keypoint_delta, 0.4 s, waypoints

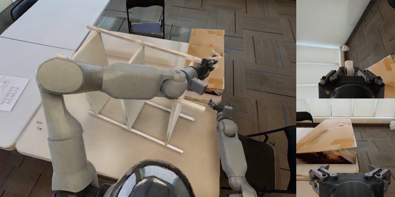R 483 1016 654, 21 42 89, 97 -1 -22, 102. L 304 582 565, 74 29 61, -13 95 -29, 22. Camera 1104, 1 84 55, 100 -1 0

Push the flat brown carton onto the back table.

R502497498500501500500501499 L502509501503479507497519494
